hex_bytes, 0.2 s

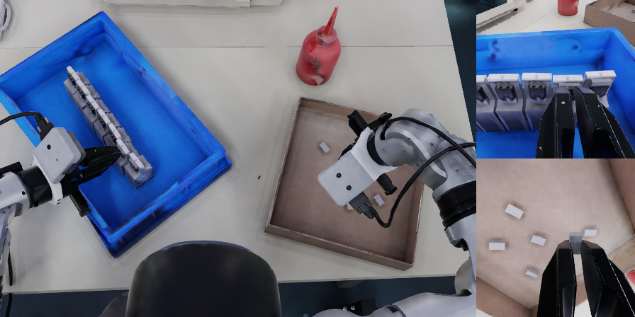R 206 783 283, -23 97 13, -65 -25 72, 8. L -126 777 286, 77 35 54, 57 0 -82, 5. Camera 861, 6 94 34, 100 -6 0

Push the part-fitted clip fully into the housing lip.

87388577967A8838CCFFF7FF8017D78168017FEF05
